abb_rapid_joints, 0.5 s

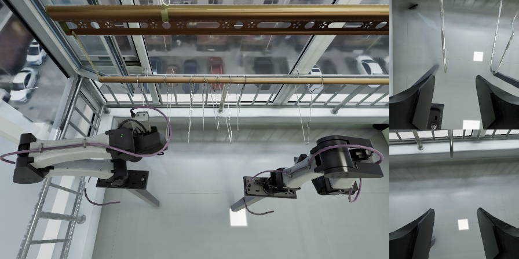R joints -91 93 21 -17 -65 -92, 138 -481 -2, 91 -2 -42, 0 -100 4, 60. L joints -73 50 37 -63 -42 -75, 128 196 112, 69 4 -72, 12 -99 6, 58. Camera -184 -8 857, 46 3 -89, 6 -100 0
T_ROB_R: MoveAbsJ [-90.7,93.2,21.1,-17.2,-65.3,-91.9], vmax, fine, tool0;
T_ROB_R: g_MoveTo 60.1;
T_ROB_L: MoveAbsJ [-72.6,50.4,37.0,-63.0,-42.1,-75.4], vmax, fine, tool0;
T_ROB_L: g_MoveTo 57.6;

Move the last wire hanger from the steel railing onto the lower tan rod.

T_ROB_R: g_MoveTo 60.9;
T_ROB_L: MoveAbsJ [-77.6,52.2,43.0,-77.1,-37.6,-85.8], vmax, fine, tool0;
T_ROB_L: g_MoveTo 60.8;
